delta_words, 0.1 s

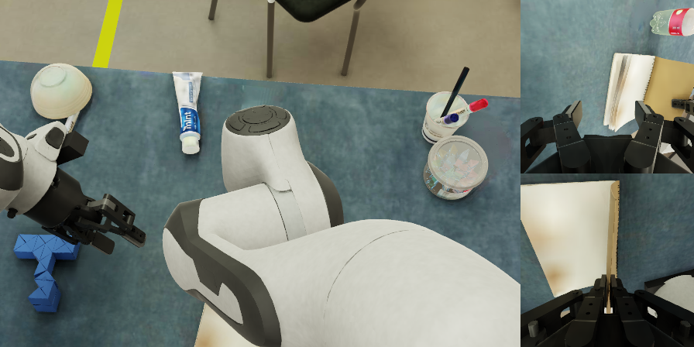R 16 868 186, 6 92 -40, 96 -16 -23, 3. L -203 858 276, 58 78 -23, 80 -61 -2, 60. Camera 1008, 0 91 41, 100 0 0

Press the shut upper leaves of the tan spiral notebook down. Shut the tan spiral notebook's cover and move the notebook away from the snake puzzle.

R right 21 down 8 near 4 tipnear 3 cw 18 tipright 4 close 3 L right 0 tipaway 0 close 1
